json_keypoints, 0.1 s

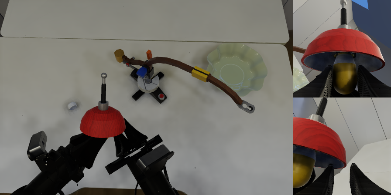R 254 57 314, 79 60 14, 60 -69 -42, 17. L 227 95 340, 69 -66 28, -61 -33 72, 27. Camera 106 -16 863, 38 3 -93, 9 -100 0
{"right": {"points": [159.7, -14.6, 296.8, 243.5, 69.7, 321.6, 265.3, 44.6, 306.4]}, "left": {"points": [143.6, 174.8, 306.8, 212.6, 87.4, 357.6, 241.4, 103.1, 323.3]}}

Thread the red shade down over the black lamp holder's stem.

{"right": {"points": [160.1, -15.2, 297.8, 244.8, 67.9, 323.6, 266.6, 42.4, 307.5]}, "left": {"points": [142.3, 174.6, 304.3, 214.3, 88.0, 349.7, 236.2, 100.2, 323.6]}}
